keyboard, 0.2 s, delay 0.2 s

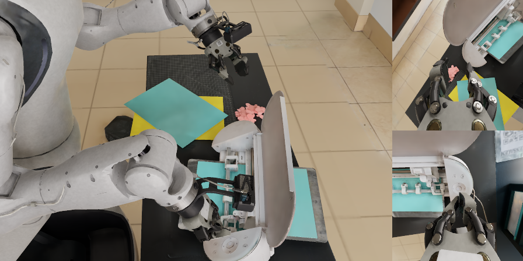R 52 685 405, 53 85 -5, -9 0 -100, 0. L 115 595 836, 56 63 -53, -77 16 -62, 37. Camera 808, 0 69 72, 100 0 0

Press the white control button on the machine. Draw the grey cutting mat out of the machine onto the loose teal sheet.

R> w1 L> d4 f5 s29 i1 e3 l1 x10
